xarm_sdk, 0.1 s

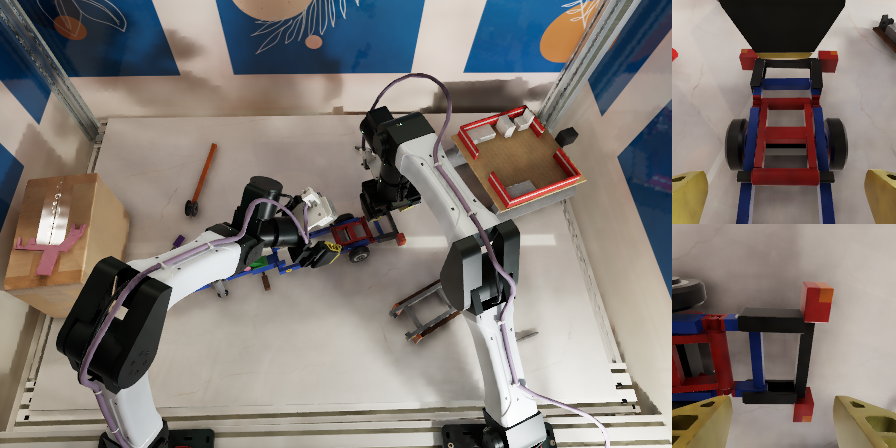R 433 -128 91, 0 0 -100, 33 -94 0, 51. L 388 -7 95, 29 -79 -54, -94 -35 0, 79. Camera -37 -10 905, 48 -1 -88, -2 -100 0
right.set_servo_cartesian([433.2, -128.3, 90.9, 179.9, -0.1, 19.4])
right.set_gripper_position(466)
left.set_servo_cartesian([387.9, -6.6, 94.8, -180.0, -57.3, -69.7])
left.set_gripper_position(718)

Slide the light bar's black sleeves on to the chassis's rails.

right.set_servo_cartesian([432.8, -128.3, 76.0, 179.9, 0.0, 19.3])
right.set_gripper_position(471)
left.set_gripper_position(721)
